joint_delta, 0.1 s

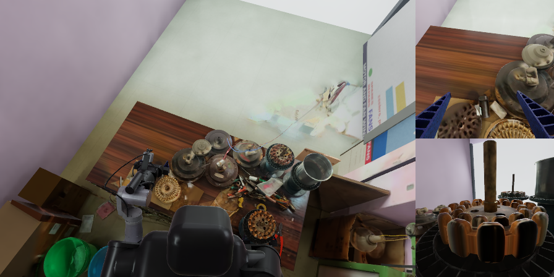R joints 51 -32 24 -97 -24 -67 -98, 150 -289 152, 99 3 13, 3 -100 0, 93. L joints -8 9 7 -137 14 84 92, 439 220 210, 80 -11 -59, -15 -99 -1, 103. Camera 58 -32 1267, 44 0 -90, 3 -100 2

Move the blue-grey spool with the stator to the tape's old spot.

R488508505532505476504510
